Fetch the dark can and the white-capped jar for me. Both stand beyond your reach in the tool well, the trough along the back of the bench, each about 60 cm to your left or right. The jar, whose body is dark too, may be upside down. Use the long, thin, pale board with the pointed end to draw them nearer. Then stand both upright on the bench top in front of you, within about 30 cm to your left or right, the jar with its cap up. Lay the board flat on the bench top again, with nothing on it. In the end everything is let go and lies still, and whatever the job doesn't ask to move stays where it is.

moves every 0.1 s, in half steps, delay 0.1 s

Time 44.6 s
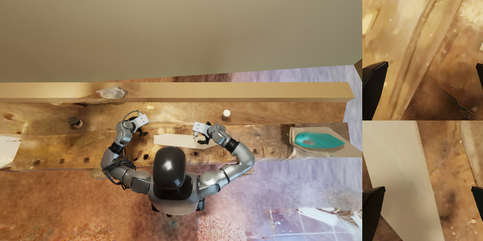C569 R522750323462591516533497594081e564702283 L448749338541585533543514411081e415719283

R478508482496476496500 L580498480493530493500
R480508481494476494500 L579498473493532496500
R475508479494474494500 L578498467493534496500
R478508482496478496500 L569498469494532497500
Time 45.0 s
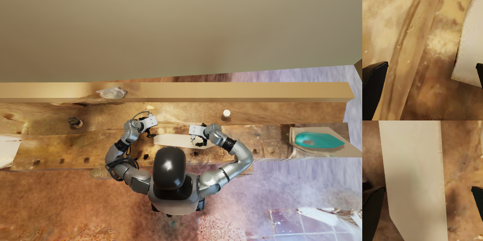C569 R517751320462592507518500598081e563702285 L461750334549585521527508404081e419720288

R490506490497488497500 L563498466493530499500
R497502497 L557498466494530500500
L557496466496530502500
L539498476496522502500
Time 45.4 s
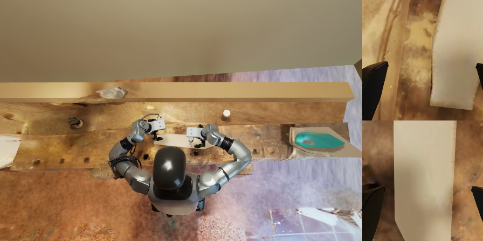C569 R515752318463593503510501599081e561702286 L471750329552585509511503401081e422720292

L532498478497518503500
L526498481497516503500
L526496481500516503500
L524494484500514503500
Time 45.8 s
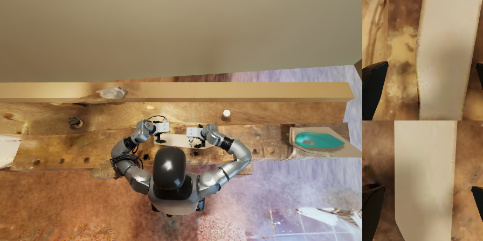C569 R515752318463593502510501600081e561702287 L477751324551586500501500400081e425720294

L521494487501514501500
L520494488500512500500
L520496488500512500500
L521494487501514501500
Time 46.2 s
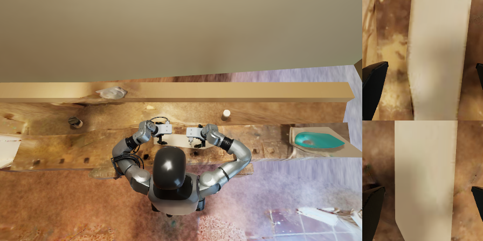C569 R515752318463593502510501600081e561702287 L479751322550586496496498400081e426720296

L518492490501512501500e504484510
L513492495503508500500e502484507
L510494496
L508494497
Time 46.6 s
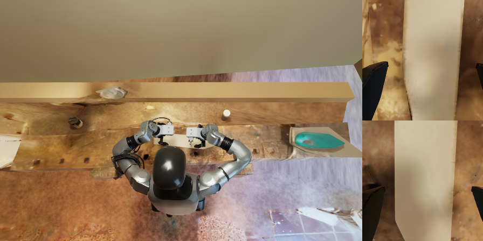C569 R515752318463593502510501600081e561702287 L480751321549587495492498400081e426719296

L507494498
L507494498
L506494500
L504496501
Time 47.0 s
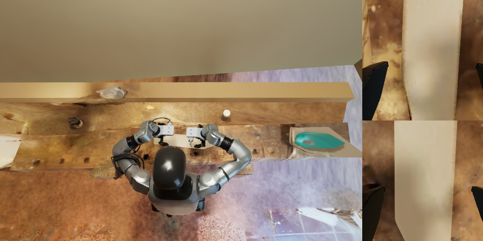C569 R515752318463593502510501600081e561702287 L480751321549587495492499400081e426719296

L503498500
hold
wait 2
R499516499
R497532497
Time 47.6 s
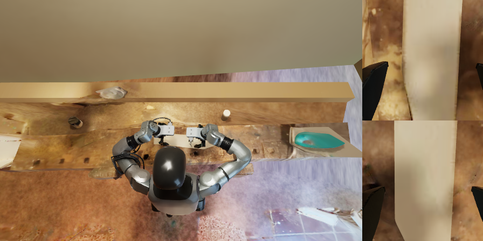C569 R515752318463593502510502600081e561703287 L481750321550587495491499400081e426718297

R497540497500502500500
R499538499
R500530500
R503526500 L500500500500502500500
